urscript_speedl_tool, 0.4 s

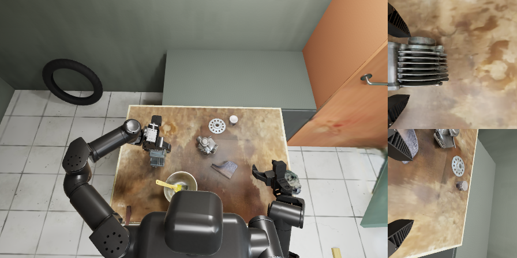R 351 1096 337, -19 58 79, 97 0 23, 94. L -184 1146 412, 1 100 0, 100 -1 -9, 94. Camera 1242, 1 90 43, 100 -1 0

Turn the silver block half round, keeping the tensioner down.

speedl(in_tool([0.000, 0.000, 0.000, 0.00, 0.00, 0.00]), a=5) # right
rq_move(0) # right
speedl(in_tool([-0.001, 0.002, 0.001, 0.00, 0.00, 0.00]), a=5) # left
rq_move(0) # left
